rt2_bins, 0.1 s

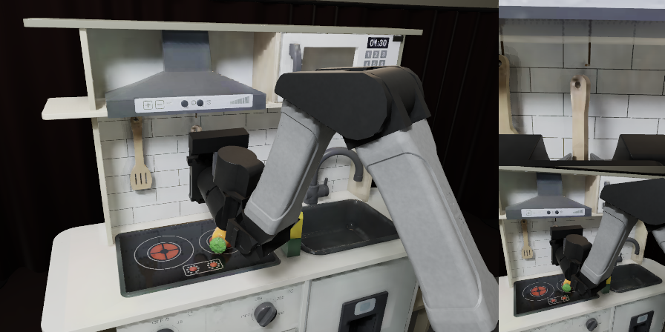R 510 171 122, 99 2 16, 2 -100 1, 19. Camera -153 330 412, 86 -34 -37, -36 -93 3

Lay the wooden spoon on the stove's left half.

0 128 128 128 128 128 128 239
